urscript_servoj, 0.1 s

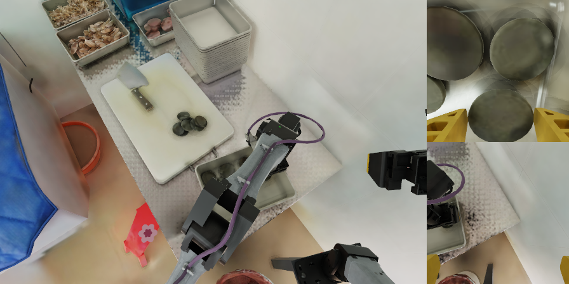R joints -21 58 98 -90 -5 -11, 176 -279 357, 63 -14 -76, -15 -99 5, 93. L joints -49 134 112 -66 3 -54, 297 -124 31, -2 -6 -100, 9 -99 6, 49. Camera 93 85 750, 43 -10 -90, -22 -97 0
servoj([-0.3606, 1.0153, 1.7061, -1.5650, -0.0925, -0.1918]) # right
rq_move(0) # right
servoj([-0.8517, 2.3330, 1.9565, -1.1550, 0.0532, -0.9466]) # left
rq_move(121) # left

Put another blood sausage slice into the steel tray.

servoj([-0.8529, 2.3670, 1.9693, -1.1655, 0.0498, -0.9477]) # left
rq_move(132) # left
